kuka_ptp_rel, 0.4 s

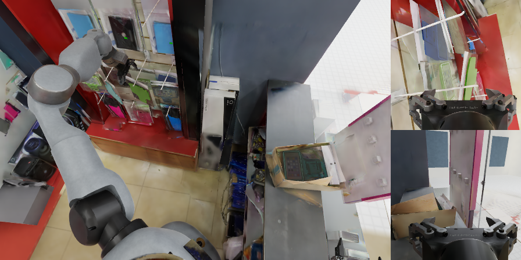R joints -104 59 72 134 42 -32 -22, 423 -345 183, 94 24 -23, 25 -97 1, 102. L joints 108 18 -34 -44 -33 -22 55, 453 799 86, 36 7 -93, -88 -31 -36, 102. Camera 96 19 858, 38 34 -86, 67 -74 0

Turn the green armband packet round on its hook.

L: PTP_REL {A1 2.43, A2 2.44, A3 5.45, A4 2.90, A5 -5.57, A6 -2.10, A7 -2.34}
